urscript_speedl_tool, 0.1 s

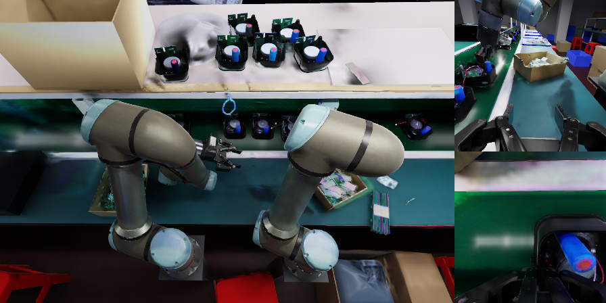R 353 983 701, 1 94 34, -100 0 1, 4. L 33 915 494, 91 40 -4, -4 -1 -100, 65. Camera 1038, -2 86 50, 100 2 0

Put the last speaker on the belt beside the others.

speedl(in_tool([-0.031, 0.003, 0.019, 0.00, 0.00, 0.00]), a=5) # right
rq_move(255) # right
speedl(in_tool([0.000, 0.000, 0.000, 0.00, 0.00, 0.00]), a=5) # left
rq_move(68) # left
